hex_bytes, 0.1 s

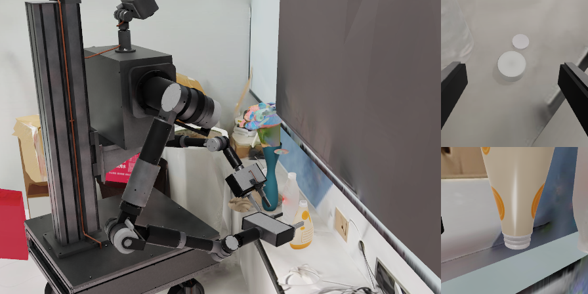R 239 819 1521, 72 9 69, -70 -1 72, 82. L 162 858 1693, 52 72 -47, -66 -1 -75, 51. Camera 952, 0 34 94, 100 0 0

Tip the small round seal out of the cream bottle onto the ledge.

7FD8078057FC7F58010008078077FF80080080064B
